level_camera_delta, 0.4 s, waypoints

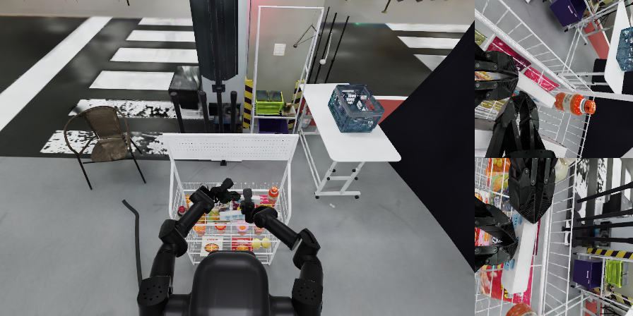R 71 1262 695, -6 70 71, 100 -1 9, 0. L 29 1245 724, 66 66 37, 49 0 -87, 0. Camera 1324, 1 77 64, 100 -1 0

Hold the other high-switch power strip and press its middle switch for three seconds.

R500500500 L491525488495499504500
